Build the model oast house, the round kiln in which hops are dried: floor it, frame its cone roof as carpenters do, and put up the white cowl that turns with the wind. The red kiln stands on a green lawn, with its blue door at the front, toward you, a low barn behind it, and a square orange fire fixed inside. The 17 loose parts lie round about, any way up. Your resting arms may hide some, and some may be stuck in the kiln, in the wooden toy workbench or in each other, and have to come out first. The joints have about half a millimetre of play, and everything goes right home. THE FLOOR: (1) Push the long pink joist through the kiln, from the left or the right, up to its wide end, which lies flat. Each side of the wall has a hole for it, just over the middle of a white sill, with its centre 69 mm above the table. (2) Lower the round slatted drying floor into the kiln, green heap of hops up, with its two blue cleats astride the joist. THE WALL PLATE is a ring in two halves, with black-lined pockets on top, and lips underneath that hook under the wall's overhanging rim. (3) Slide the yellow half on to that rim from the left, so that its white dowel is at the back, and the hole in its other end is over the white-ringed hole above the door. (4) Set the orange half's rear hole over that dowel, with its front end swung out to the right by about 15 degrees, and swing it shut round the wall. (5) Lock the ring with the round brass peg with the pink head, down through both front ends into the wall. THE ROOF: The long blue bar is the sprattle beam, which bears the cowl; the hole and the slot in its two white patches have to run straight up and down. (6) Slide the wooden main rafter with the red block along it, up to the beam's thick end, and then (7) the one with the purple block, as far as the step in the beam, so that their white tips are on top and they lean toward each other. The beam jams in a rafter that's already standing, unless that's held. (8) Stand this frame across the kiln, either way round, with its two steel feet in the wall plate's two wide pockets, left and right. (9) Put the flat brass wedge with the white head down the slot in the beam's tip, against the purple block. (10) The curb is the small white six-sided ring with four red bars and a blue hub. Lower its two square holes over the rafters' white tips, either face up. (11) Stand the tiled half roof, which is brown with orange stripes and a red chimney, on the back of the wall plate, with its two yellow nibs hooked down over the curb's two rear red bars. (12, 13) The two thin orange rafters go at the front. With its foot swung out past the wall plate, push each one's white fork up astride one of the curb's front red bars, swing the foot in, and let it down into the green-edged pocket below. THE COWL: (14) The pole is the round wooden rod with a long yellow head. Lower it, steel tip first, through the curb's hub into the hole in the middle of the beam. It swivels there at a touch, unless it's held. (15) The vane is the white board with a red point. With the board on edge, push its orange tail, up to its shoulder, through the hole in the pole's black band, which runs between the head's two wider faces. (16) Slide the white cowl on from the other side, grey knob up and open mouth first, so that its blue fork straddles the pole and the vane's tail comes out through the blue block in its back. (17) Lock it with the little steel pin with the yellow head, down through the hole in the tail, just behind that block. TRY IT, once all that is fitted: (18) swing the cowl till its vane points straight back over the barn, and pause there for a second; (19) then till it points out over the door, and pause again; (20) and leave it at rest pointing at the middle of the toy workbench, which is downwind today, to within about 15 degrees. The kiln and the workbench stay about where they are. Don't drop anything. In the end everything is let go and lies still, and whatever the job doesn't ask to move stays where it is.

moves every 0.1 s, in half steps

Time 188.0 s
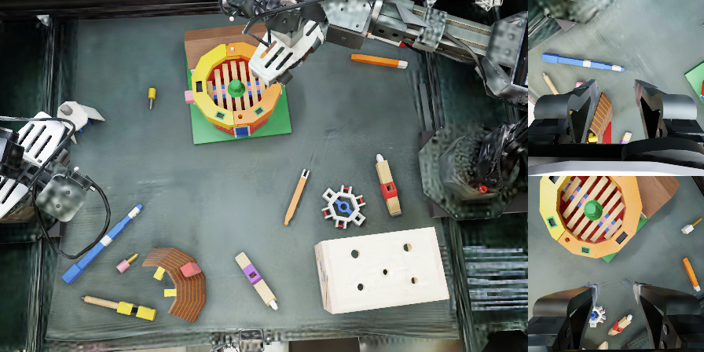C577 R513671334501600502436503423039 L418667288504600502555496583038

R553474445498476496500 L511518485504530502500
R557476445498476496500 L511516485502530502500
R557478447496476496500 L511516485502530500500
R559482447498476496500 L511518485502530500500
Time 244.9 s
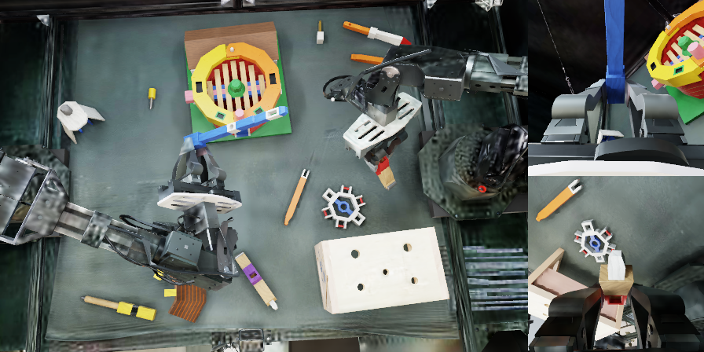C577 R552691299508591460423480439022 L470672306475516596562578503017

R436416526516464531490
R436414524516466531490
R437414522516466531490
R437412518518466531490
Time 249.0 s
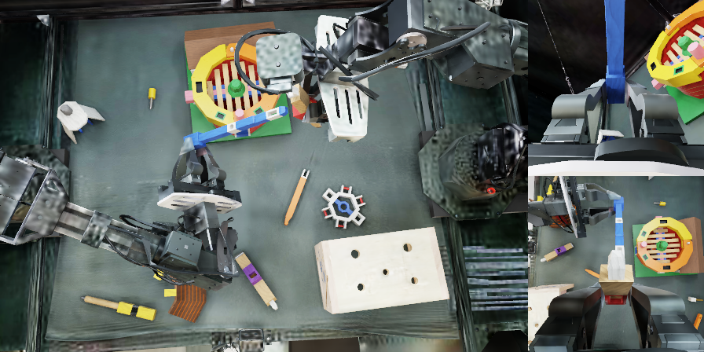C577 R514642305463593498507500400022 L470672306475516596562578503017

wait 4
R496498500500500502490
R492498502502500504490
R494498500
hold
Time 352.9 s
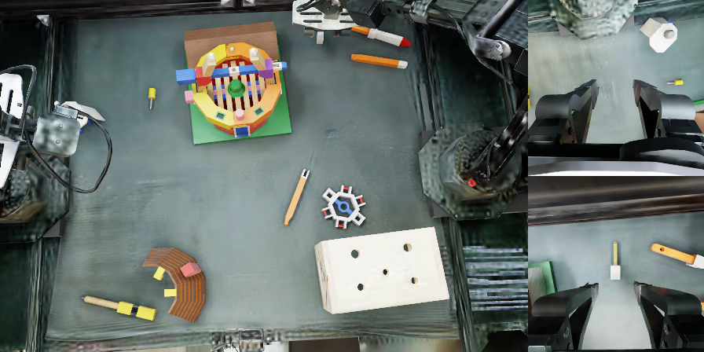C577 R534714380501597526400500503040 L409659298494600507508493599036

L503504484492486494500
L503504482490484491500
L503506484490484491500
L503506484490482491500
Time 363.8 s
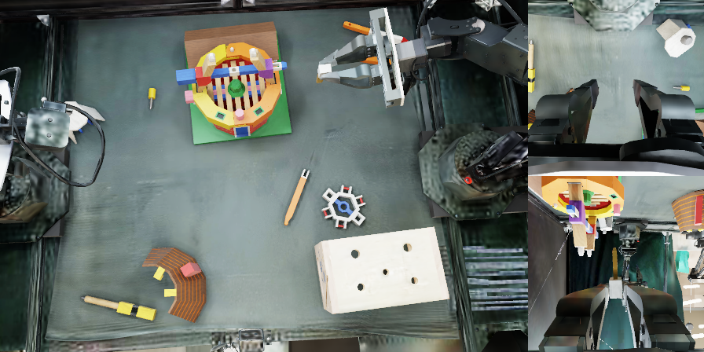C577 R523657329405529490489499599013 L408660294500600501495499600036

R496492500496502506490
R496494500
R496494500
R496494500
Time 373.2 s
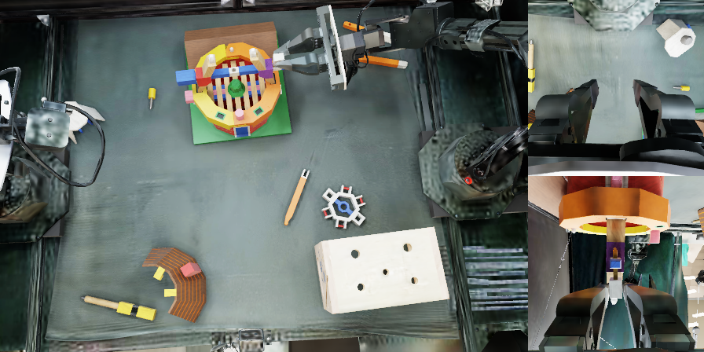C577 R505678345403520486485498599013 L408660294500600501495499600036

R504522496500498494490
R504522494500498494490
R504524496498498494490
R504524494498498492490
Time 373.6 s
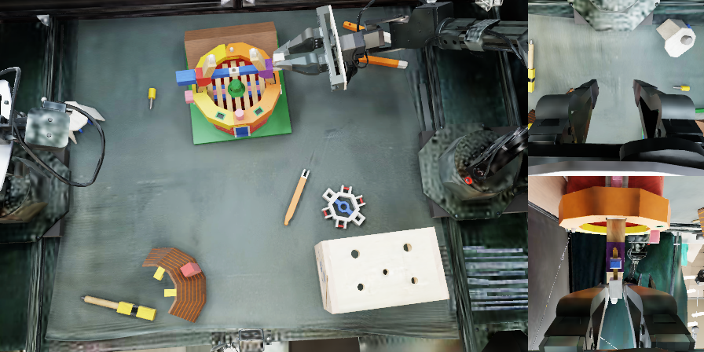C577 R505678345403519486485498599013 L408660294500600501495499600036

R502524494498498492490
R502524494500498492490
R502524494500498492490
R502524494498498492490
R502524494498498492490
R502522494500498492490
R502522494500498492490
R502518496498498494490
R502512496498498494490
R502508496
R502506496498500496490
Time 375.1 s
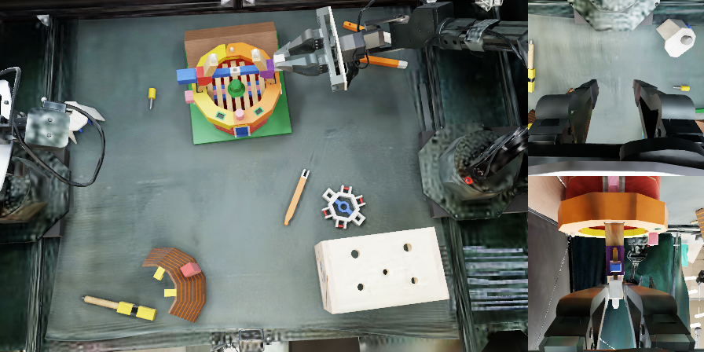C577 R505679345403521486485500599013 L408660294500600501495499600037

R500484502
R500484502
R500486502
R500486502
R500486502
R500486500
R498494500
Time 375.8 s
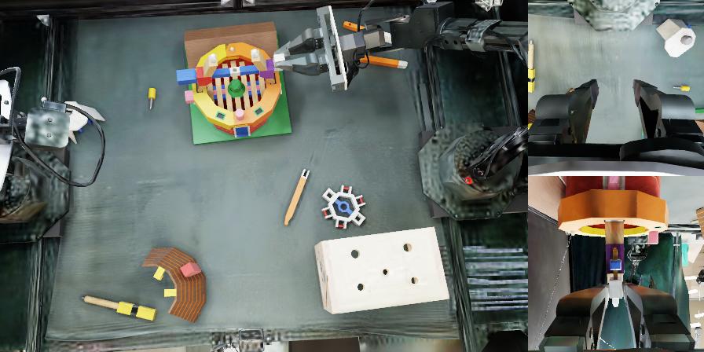C577 R505678345403521486485500599013 L408660294500600501495499600037

R498504500
R498508498
R500516498
R500520496
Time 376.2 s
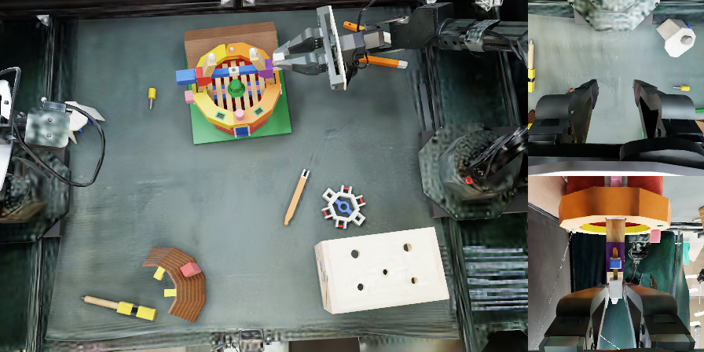C577 R505678345403519486486499599013 L408660294500600501495499600037

R500520496
R500524496
R502528494
R502526494
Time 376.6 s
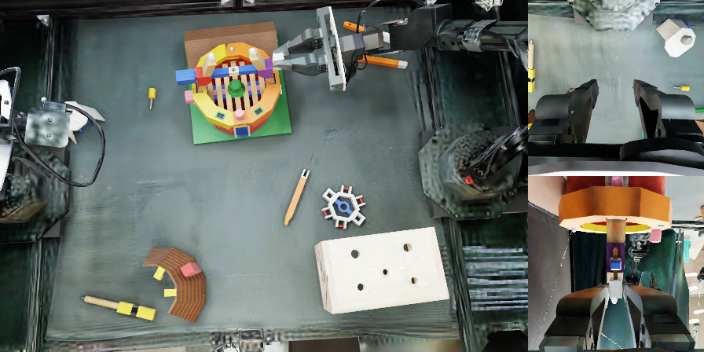C577 R505678345402517487486498599013 L408660294500600501495499600037

R502526494500498494490
R502526494498498492490
R502524494498498492490
R502524494498498492490
R502526494498498492490
R502526494498498492490
R502524496498498492490
R502524494498498492490
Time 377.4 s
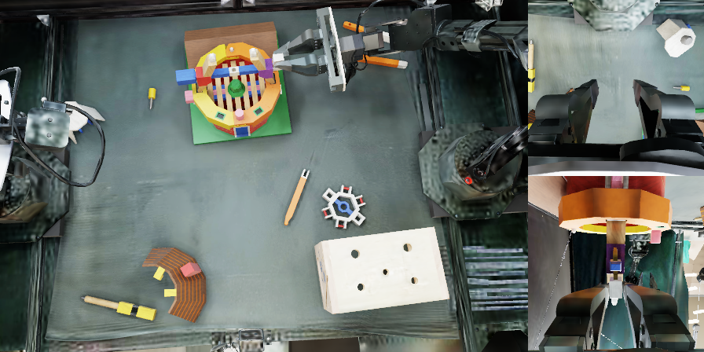C577 R505678345402517487486498599013 L408660294500600501495499600037

R502524494498498492490
R502522494498498494490
R502522494498498494490
R502520494
R502518496
R502518496
R502518496
R502520494
R502520496
R502518494
R502518496
R502518496
R502518496
R502518496
R502516496
R502516496
R502508498500500498490
R500496498
R500498498500500500514
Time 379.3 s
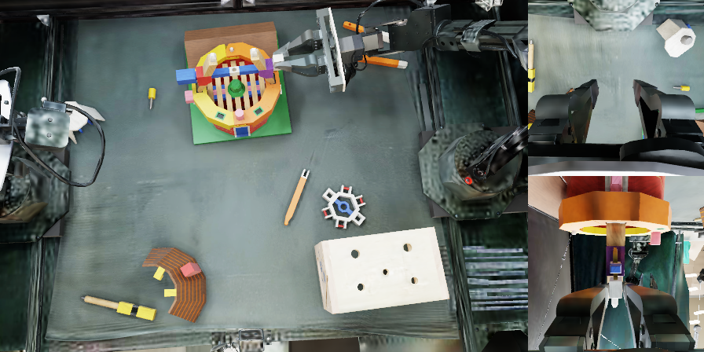C577 R505679345403518487486499599014 L408660294500600501495499600037

R500500498500500500510
R500500498500500500508
hold
hold
R500496498
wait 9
R500496500
hold
hold
hold
R518498503
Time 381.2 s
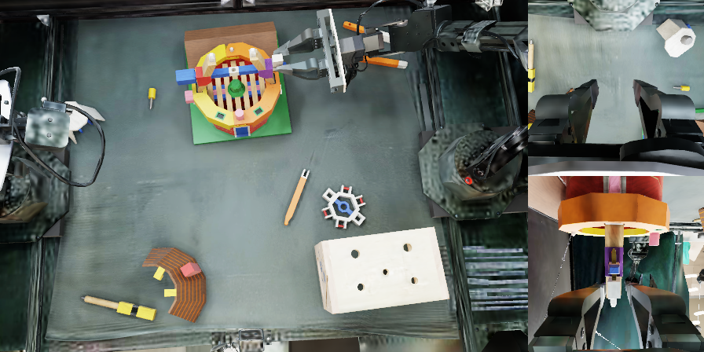C577 R505679344403518486486499599023 L408660294500600501495499600037

R534496508
R558494503504498500500
R574496498506498498500
R564504468518490499500
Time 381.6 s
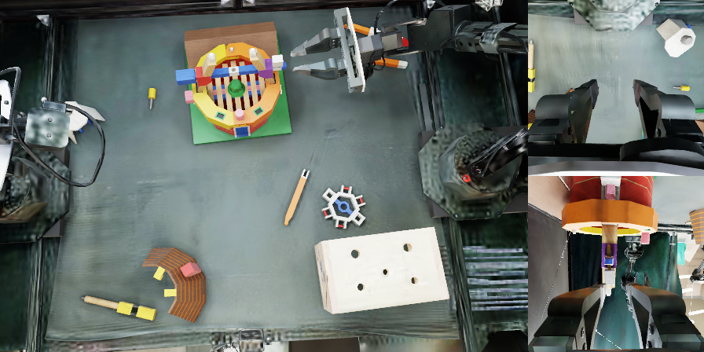C577 R515678343403518485484495599023 L408660294500600501495499600037

R549512445528484500500
R529512452522486499500
R523512453522484499500
R523514447530482502500
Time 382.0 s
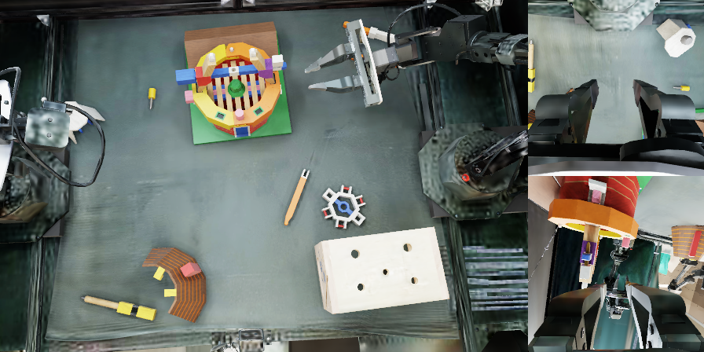C577 R520679335404521479475478594023 L408660294500600501495499600037

R525516443536478504500
R525516443536478504500
R525516447536476504500
R523516449536476504500
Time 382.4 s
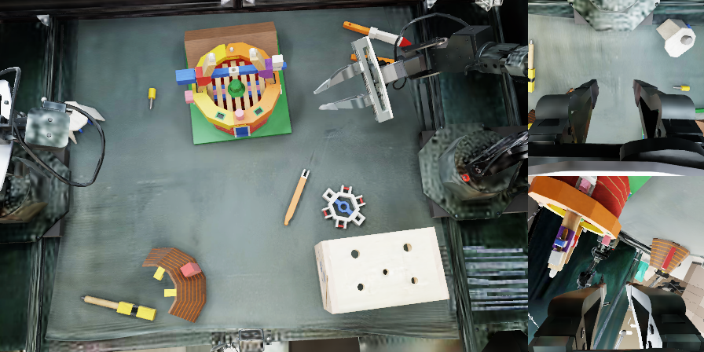C577 R525681325407523471464456582023 L408660294500600501495499600037

R521516453536476506505
R521518453536476506505
R521516457536476508500
R520518459534474508500
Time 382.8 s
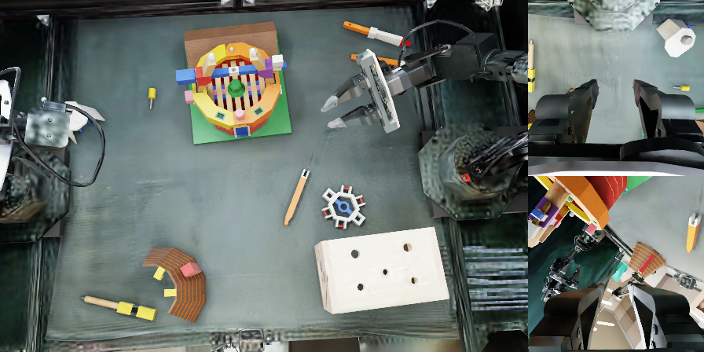C577 R528683318410526464456436563027 L408660294500600501495499600037

R520516461533474510500
R520516461533474510500
R520516463533476510500
R520516465533474512500
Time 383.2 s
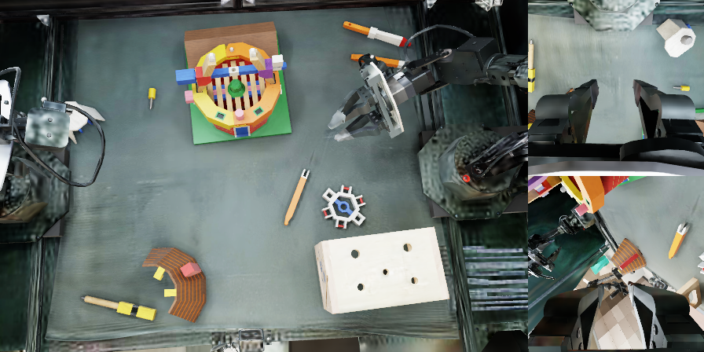C577 R532685311415528456453421540027 L408660294500600501495499600037

R520516469533474512500
R520516469531474512500
R520518469531474512500
R520516471531474514500
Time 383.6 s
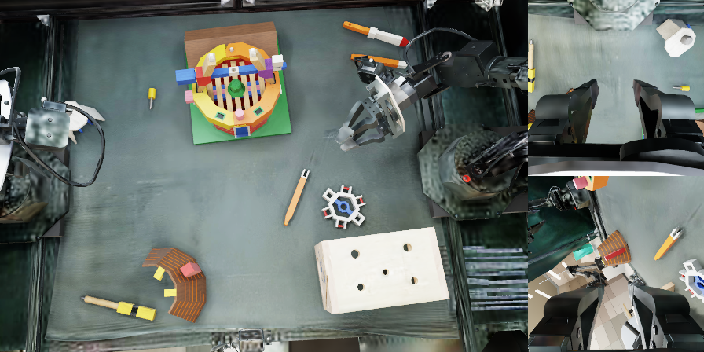C577 R535687306419531450457411515027 L408660294500600501495499600037

R520516473531474516500
R519516475531474516500
R519516477529472516500
R519516477529472516500
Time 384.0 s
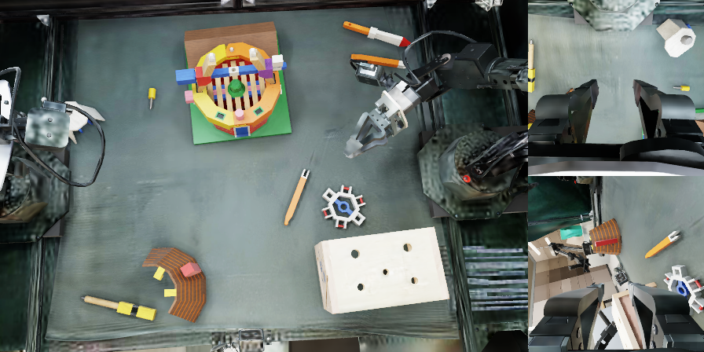C577 R538688302424533443467406490027 L408660294500600501495499600037

R519516479529472516505
R519516479527472516505
R517516483527472518500
R517516483527472518500
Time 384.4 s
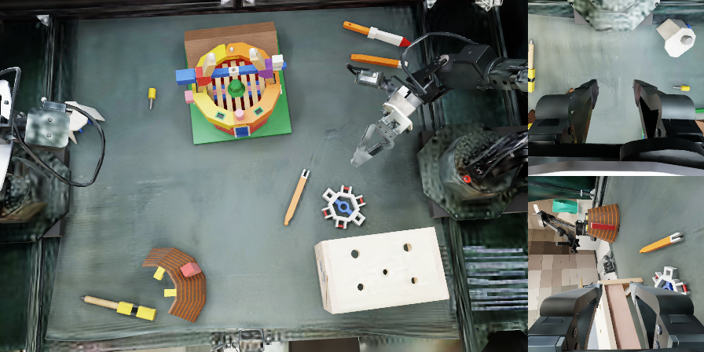C577 R541690299430536438482407467031 L408660294500600501495499600037

R517516487527472518500
R517516489525472518500
R515516491525472519500
R512514493525470521500
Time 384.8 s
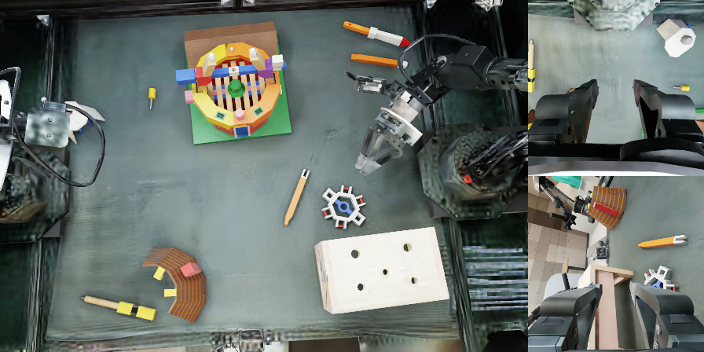C577 R545692296437538433501413450031 L408660294500600501495499600037

R512514495525470521500
R512514497523470521500
R512514499523470521500
R510514499523470521500
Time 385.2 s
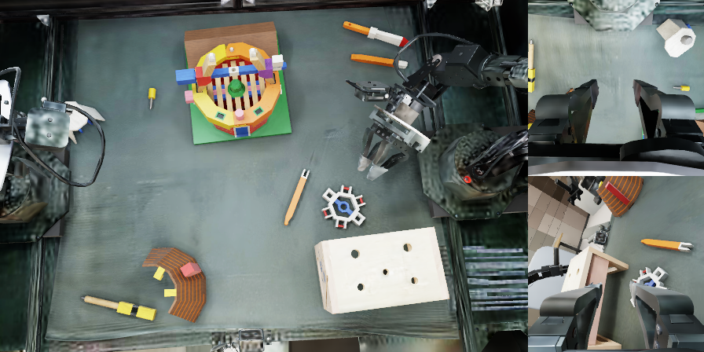C577 R547694295444541428523424439031 L408660294500600501495499600037

R510514501521470521500
R510514501521470521500
R510514505521470523500
R510516505521468523500
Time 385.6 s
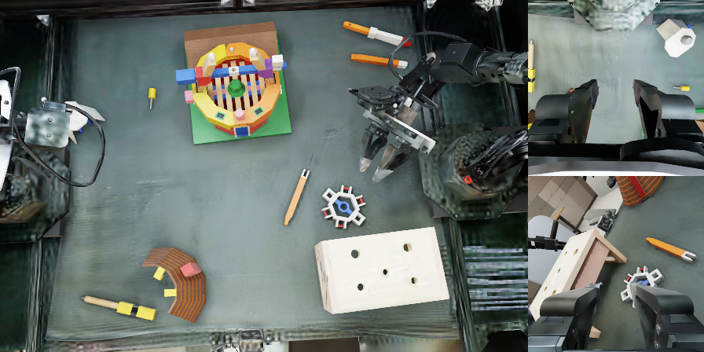C577 R549696295451543424546439436031 L408660294500600501495499600037

R508516506519468523500
R508516508517468523500
R507516510515468523500
R505518512515468523500
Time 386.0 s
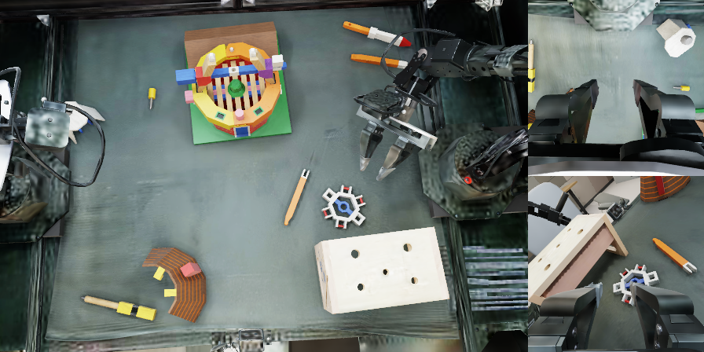C577 R551699296460546421567456440031 L408660294500600501495499600037

R503520514515468523500
R501520516515468523500
R501522518515468523500
R499524522513468525500
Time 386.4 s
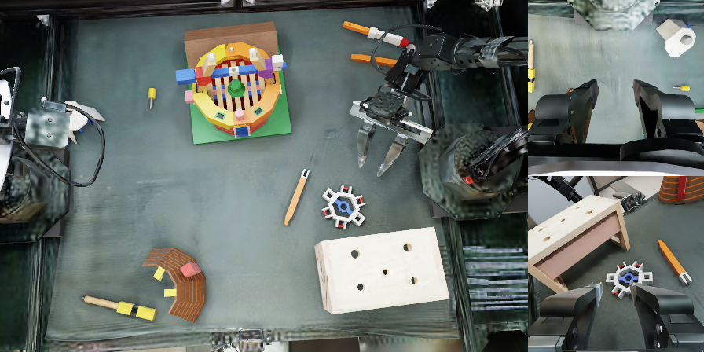C577 R551702298468548418584474452031 L408660294500600501495499600037

R496528526513466525500
R492532530511466525500
R488540535509466523500
R484546539509468521500
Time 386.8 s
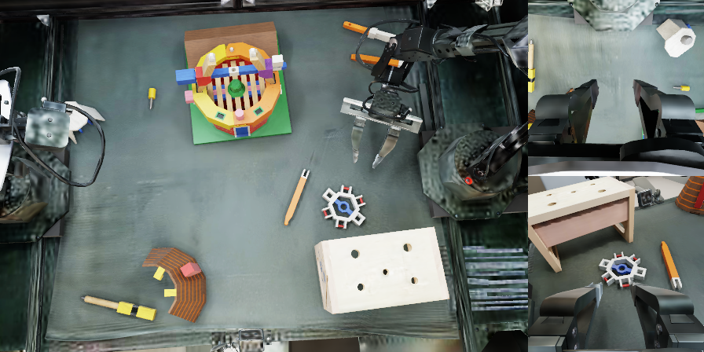C577 R550706302476549416594490467031 L408660294500600501495499600037

R486534529505478512500
R487536515504484508500
R486538503502488506500
R486538499502490504500
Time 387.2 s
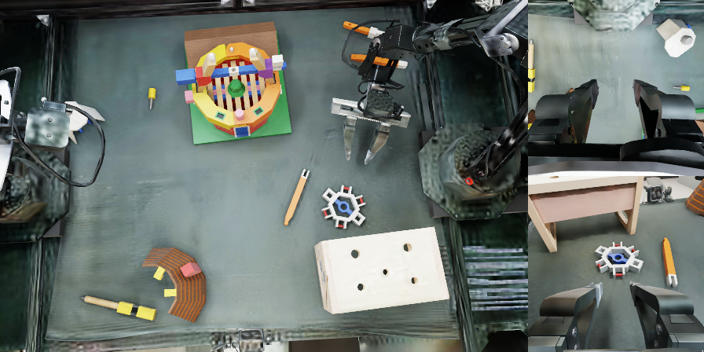C577 R548712306483550415598500480031 L408660294500600501495499600037

R490530493
R493522490
R493518488
R497516484
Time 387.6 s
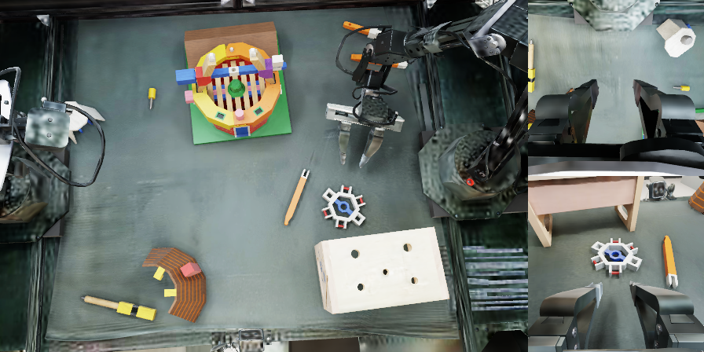C577 R546715304483551416598502481031 L408660294500600501495499600037

R501516482
R501514482
R503514484
R505510488
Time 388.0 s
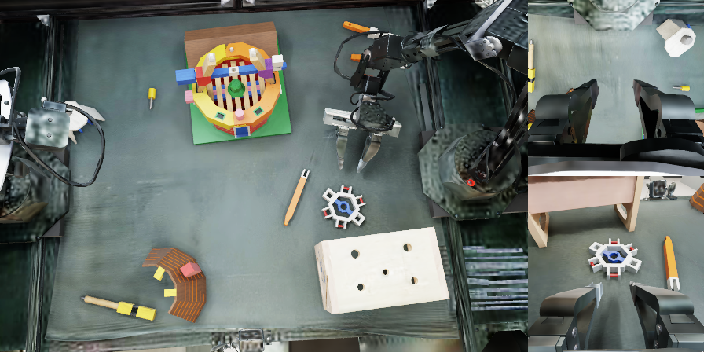C577 R545717302483551416598502481031 L408660294500600501495499600037

R504508492
R504508494
R506508494
R506506494
R506506494
R506506494
R506506496
R506506496
R504506496
R504506496
R504504496
R504504498
R504504498
R504504498
R504504498
R504504498
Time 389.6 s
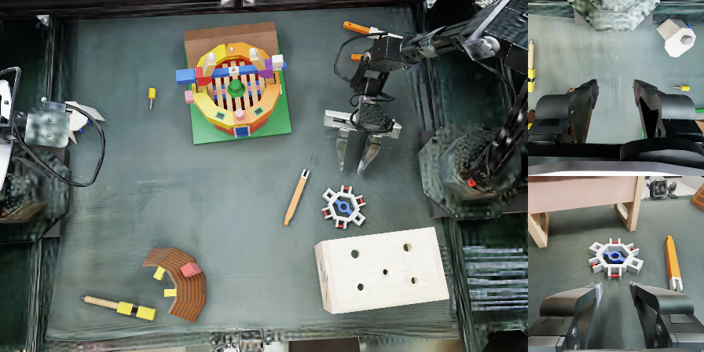C577 R545717302483551415598501481031 L408660294500600501495499600037

R504502496
hold
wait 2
R499508488
R495516478
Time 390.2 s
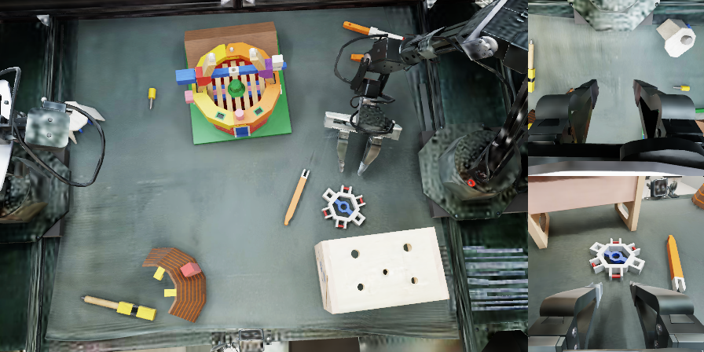C577 R545718301483551415598500481031 L408660294500600501495499600037

R495512478
R495512478
R495512480
R497512480
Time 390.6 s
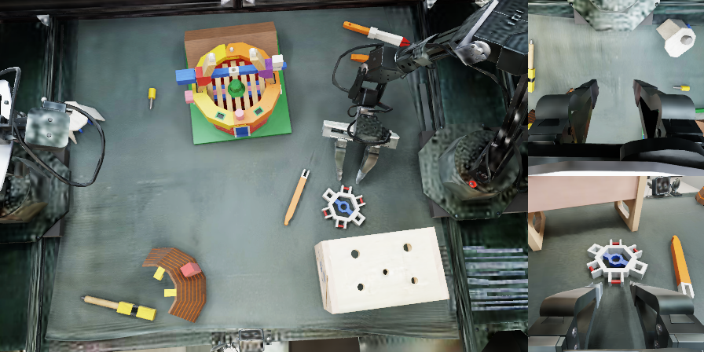C577 R545720297484551415598500481031 L408660294500600501495499600037

R499508486
R497506488
R497508486
R497510484
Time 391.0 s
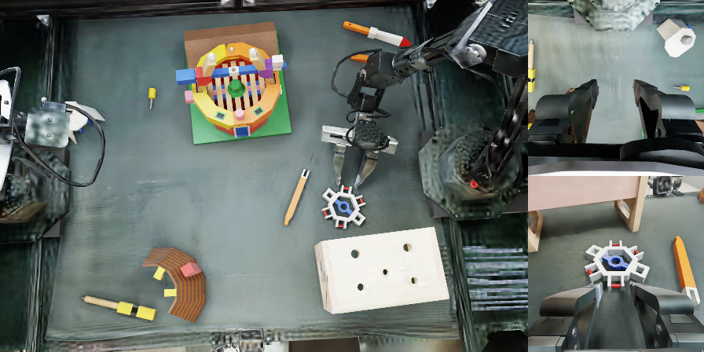C577 R544722294484551415598500481031 L408660294500600501495499600037

R497508484
R497508486
R498506492
R500502494
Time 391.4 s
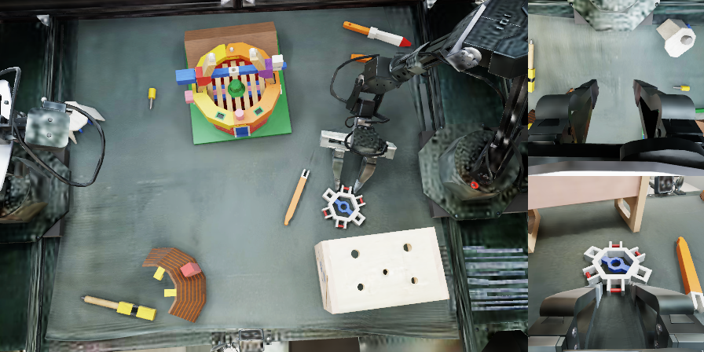C577 R544723293484551415598500481031 L408660294500600501495499600037

hold
hold
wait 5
R500500500500500500469
R500500502500500500469
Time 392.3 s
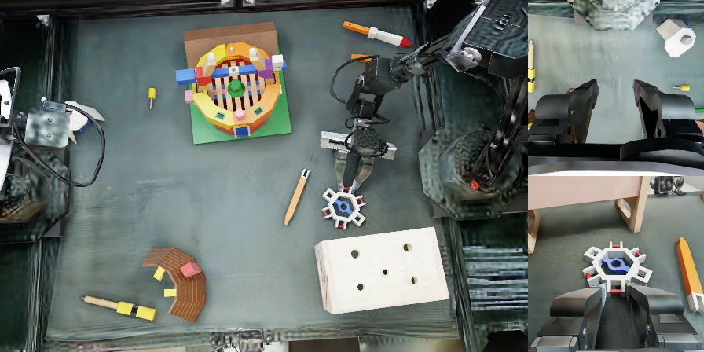C577 R544723292484550415598500481020 L408660294500600501495499600037

R500500502500500500481
R500500502500500500482
R500500502500500500482
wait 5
R500482500
R500464500
R500442500
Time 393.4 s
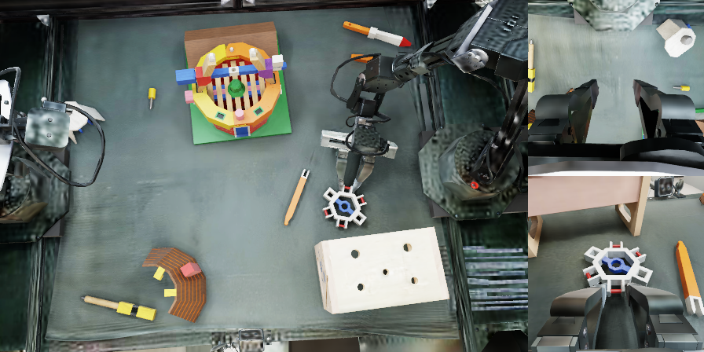C577 R544720292484550415598500481020 L408660294500600501495499600037

R500430500
R488428501510508509490
R476432503519516513490
R464440506527524518490
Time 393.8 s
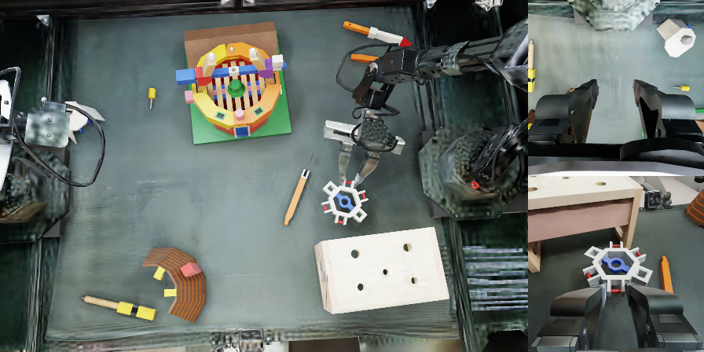C577 R542708293477555420597505476020 L408660294500600501495499600037

R457448508529528522490
R451452513527532524490
R449452517525536523490
R447450523521538521490
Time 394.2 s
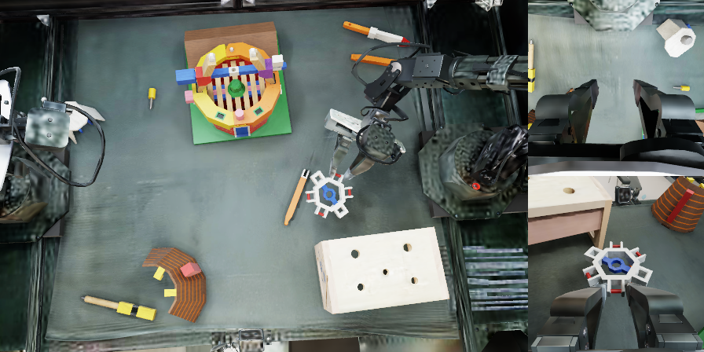C577 R534700295456563436589522461020 L408660294500600501495499600037

R446448527519540521490
R444446531515540521490
R444444535513542521490
R446442539509544521490
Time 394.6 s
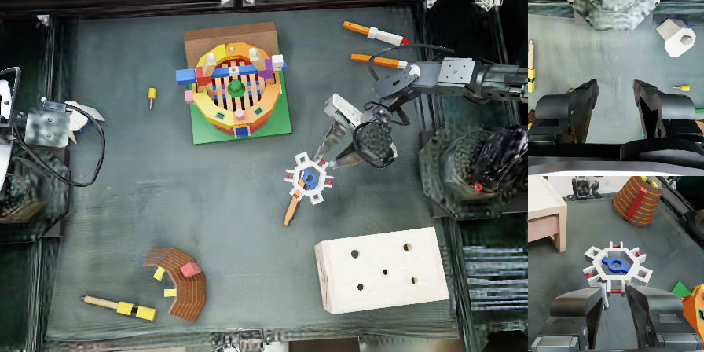C577 R525692300436562455574537444020 L408660294500600501495499600037

R446438541507544520490
R447436545505546520490
R447434549503546520490
R449430553499546522490
